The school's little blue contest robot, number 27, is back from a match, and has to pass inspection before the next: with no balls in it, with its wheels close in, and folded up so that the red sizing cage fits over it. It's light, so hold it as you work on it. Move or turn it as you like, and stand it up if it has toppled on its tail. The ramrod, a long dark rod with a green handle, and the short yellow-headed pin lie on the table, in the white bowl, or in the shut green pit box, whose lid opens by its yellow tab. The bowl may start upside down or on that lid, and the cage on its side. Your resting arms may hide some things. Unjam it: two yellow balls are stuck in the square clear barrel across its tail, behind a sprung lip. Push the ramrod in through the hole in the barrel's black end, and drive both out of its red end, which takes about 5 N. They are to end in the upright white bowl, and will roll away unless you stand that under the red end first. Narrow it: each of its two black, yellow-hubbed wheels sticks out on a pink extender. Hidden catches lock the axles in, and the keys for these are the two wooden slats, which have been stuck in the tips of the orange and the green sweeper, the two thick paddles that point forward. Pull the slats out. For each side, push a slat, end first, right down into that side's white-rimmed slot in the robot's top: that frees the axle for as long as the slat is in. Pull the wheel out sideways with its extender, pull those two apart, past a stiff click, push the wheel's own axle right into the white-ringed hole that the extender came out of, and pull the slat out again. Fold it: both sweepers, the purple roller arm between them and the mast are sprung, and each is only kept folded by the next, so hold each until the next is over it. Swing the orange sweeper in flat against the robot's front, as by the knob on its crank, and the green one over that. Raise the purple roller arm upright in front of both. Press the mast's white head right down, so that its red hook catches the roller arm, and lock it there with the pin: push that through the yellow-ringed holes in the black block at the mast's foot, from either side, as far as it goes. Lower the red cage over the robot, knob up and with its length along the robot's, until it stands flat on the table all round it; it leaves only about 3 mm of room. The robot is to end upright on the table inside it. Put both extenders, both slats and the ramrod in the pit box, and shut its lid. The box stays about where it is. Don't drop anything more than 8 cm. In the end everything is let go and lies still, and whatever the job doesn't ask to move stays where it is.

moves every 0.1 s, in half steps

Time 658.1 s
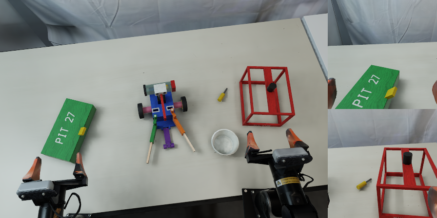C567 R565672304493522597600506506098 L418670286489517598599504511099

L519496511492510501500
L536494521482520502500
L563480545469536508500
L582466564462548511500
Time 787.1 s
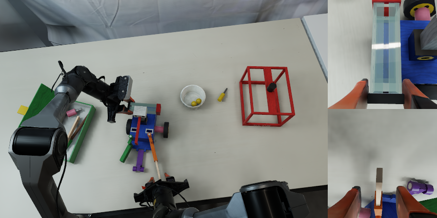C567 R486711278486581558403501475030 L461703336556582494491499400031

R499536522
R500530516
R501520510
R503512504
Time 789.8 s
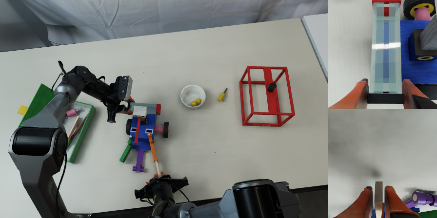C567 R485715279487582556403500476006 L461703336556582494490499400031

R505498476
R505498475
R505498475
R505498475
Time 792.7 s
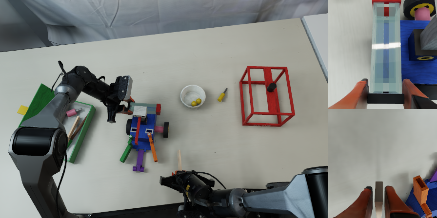C567 R503706281470586541406465505006 L461703336556582494491499400031

R551466541468532558495
R544464536470532559495
R536462533472532561495
R522458533472532561495
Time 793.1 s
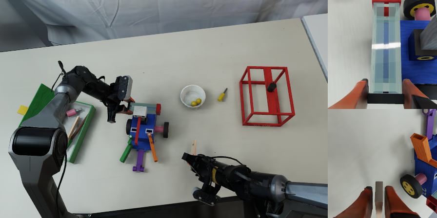C567 R512700289451579537427440532006 L461703336556582494491499400031

R512454532470532559495
R495448534466530558495
R485444534462530555495
R469444534455526552495
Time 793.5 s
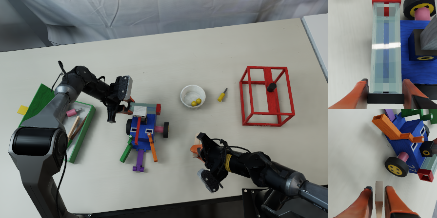C567 R513692296436568536457429557006 L461703336556582494491499400031

R454440540453524552495
R439444546447520551495
R433452547443518549495
R425464544441516547495
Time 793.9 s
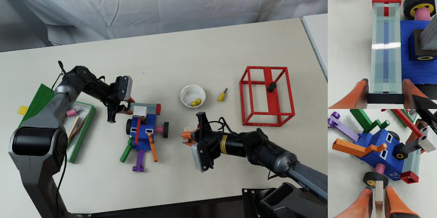C567 R504685305424559528484442580006 L461703336556582494491499400031

R419466544439514546495
R412474543437512546495
R408482540435512546495
R409490532440510540495
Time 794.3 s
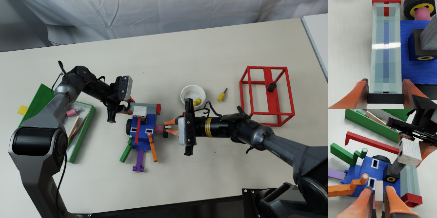C567 R490683313414548517503471596006 L461703336556582494491499400031

R414494525445508537495
R429496515456504530495
R442496508467502524495
R466494501479500517495
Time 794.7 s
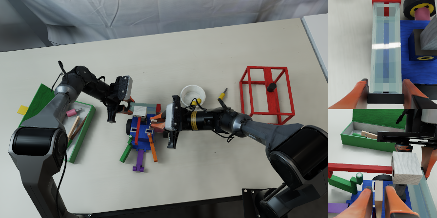C567 R479685316409541511510496599006 L461703336556582494491499400031

R480490499490500511495
R490488497497498508495
R492488497499498508495
R494488497499498506495
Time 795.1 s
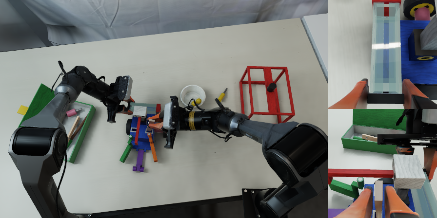C567 R478685316409539511511499599006 L461703336556582494491499400031

R494490497499496506495
R494492497
R496494497
hold
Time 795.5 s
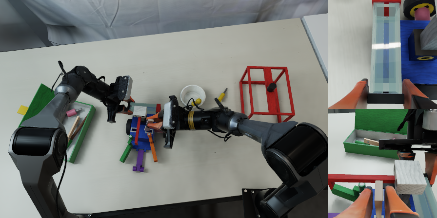C567 R477684315408537509510499600006 L461703336556582494491499400031

hold
hold
hold
R504508501
R504514501500502500495
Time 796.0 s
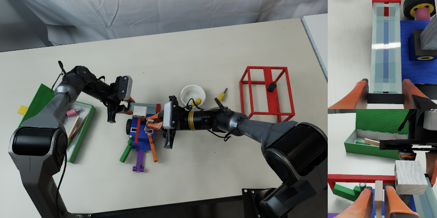C567 R477684315407537509509500600006 L461703336556582494491499400031

R504516501
R506518499
R506514499
R504510499
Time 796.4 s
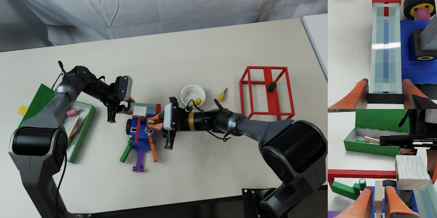C567 R477686315407537509509500600006 L461703336556582494491499400031

R504506501
R504504501
R504504499
R504504499
R504504501
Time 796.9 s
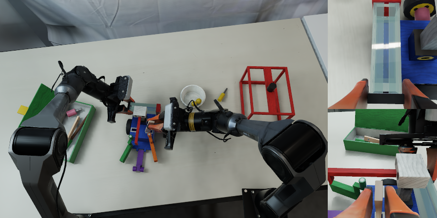C567 R478686315408537509510500600006 L461703336556582494491499400031

hold
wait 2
R500502500
R502504498
R504506499
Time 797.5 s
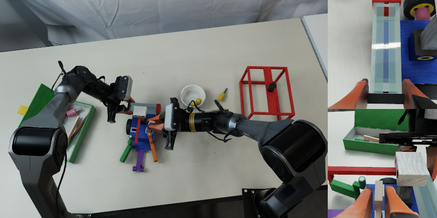C567 R478687315408537510510500599006 L461703336556582494491499400031

R508508499
R512508500
R514510500
R514510498
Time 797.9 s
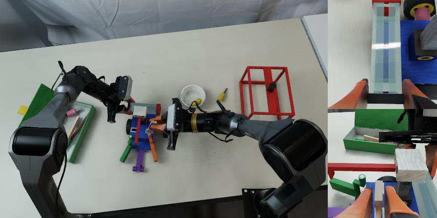C567 R479687315407536510510500599006 L461703336556582494491499400031

R516510498
R512512500499502494495
R508514501500502488495
R496520501497502475495
